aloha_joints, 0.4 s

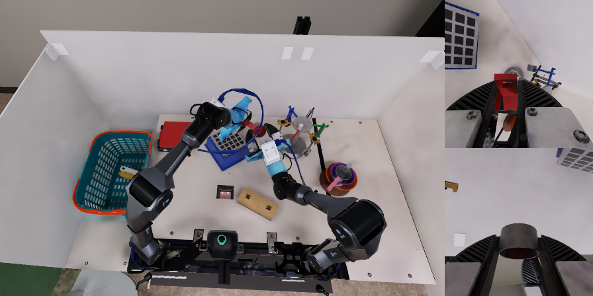R joints 34 91 -35 19 -54 -27, 407 -81 370, 94 33 0, -32 91 -26, 50. L joints -36 108 -110 -4 55 -80, 422 -28 399, 51 -43 -74, 53 -52 67, 20. Camera -89 29 1077, 50 3 -86, 4 -100 -1
[-0.627, 1.876, -1.912, -0.069, 0.965, -1.403, 0.21, 0.595, 1.592, -0.608, 0.339, -0.934, -0.470, 0.52]

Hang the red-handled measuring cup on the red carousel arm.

[-0.624, 1.879, -1.911, -0.076, 0.960, -1.394, 0.00, 0.594, 1.590, -0.604, 0.317, -0.948, -0.454, 0.67]
